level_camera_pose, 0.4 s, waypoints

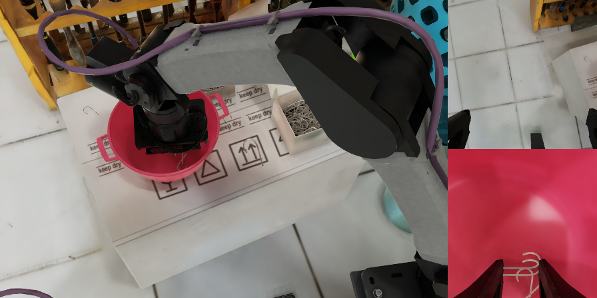R -76 697 383, 0 99 15, 99 -2 11, 26. L -407 400 335, -7 88 46, 99 1 13, 90. Camera 714, 0 88 47, 100 0 0
R481674346500599515599498511026 L398600334493588546599501513090

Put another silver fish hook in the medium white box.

R483672345502599515599496516015
